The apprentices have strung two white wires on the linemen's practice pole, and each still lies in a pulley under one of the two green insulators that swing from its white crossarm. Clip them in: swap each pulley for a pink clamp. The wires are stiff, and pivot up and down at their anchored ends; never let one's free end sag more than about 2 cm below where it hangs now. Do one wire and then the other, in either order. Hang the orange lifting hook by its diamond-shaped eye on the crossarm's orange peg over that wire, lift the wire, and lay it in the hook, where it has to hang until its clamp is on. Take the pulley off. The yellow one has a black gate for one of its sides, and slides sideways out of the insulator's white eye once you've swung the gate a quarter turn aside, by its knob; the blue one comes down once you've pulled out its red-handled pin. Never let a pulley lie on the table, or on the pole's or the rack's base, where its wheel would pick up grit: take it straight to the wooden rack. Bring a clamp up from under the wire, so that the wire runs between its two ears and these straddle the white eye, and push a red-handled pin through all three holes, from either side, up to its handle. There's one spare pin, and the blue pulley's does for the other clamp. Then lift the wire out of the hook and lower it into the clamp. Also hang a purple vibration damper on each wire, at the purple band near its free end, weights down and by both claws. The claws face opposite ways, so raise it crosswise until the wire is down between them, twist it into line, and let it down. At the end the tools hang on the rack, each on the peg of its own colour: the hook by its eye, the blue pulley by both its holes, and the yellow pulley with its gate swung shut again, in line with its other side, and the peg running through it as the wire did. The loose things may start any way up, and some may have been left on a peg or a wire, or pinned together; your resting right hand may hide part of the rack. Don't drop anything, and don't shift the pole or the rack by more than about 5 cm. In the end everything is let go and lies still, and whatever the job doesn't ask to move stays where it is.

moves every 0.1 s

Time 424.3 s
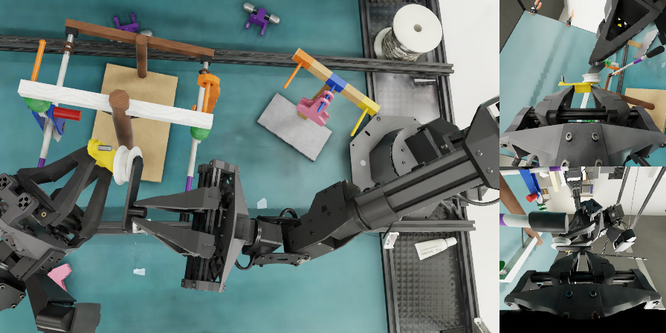C571 R498624265405472513488496401012 L489623280564489576528596491035

R498493501485505501500
R497491502480507502500
R497490503478508502500
R497491504478508502500
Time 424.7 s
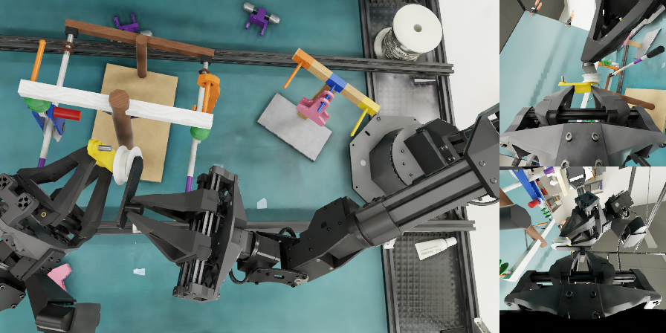C571 R497621266407474527480474406012 L489623280564489576528596491035

R497491505478508502500
R497491505478507502500
R497492506478507502500
R498492507477507502500
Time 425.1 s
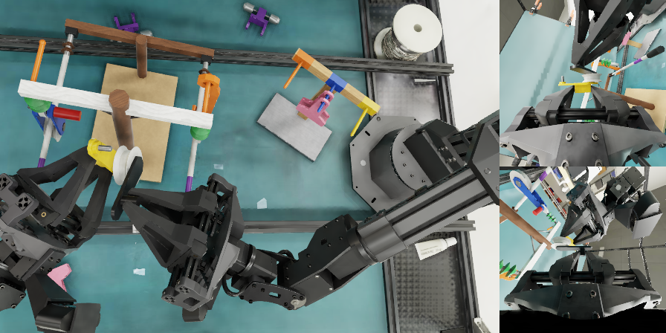C571 R496618267411480541473450418012 L489623280564489576528596491035

R498492507477507502500
R498493507477507502500
R498493508477508502500
R498493509477507502500
